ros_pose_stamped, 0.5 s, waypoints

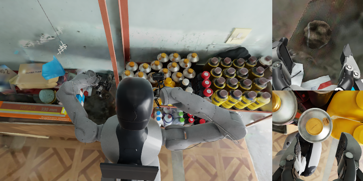R 280 -155 474, 54 14 -83, 25 -97 0, 69. L 450 299 73, -9 -33 -94, -97 25 0, 89. Camera -182 -29 1331, 47 2 -88, 5 -100 1
right_pose: {position: {x: 0.2803, y: -0.1546, z: 0.4741}, orientation: {x: -0.949, y: -0.123, z: -0.288, w: 0.035}}
right_gripper: {position: 0.0691}
left_pose: {position: {x: 0.4500, y: 0.2986, z: 0.0735}, orientation: {x: 0.601, y: -0.780, z: 0.106, w: 0.139}}
left_gripper: {position: 0.0893}

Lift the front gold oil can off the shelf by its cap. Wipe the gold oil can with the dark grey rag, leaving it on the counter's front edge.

right_pose: {position: {x: 0.2948, y: -0.1400, z: 0.4459}, orientation: {x: -0.949, y: -0.123, z: -0.287, w: 0.037}}
right_gripper: {position: 0.0685}
left_pose: {position: {x: 0.4434, y: 0.2802, z: 0.0331}, orientation: {x: 0.601, y: -0.780, z: 0.107, w: 0.139}}
left_gripper: {position: 0.0882}
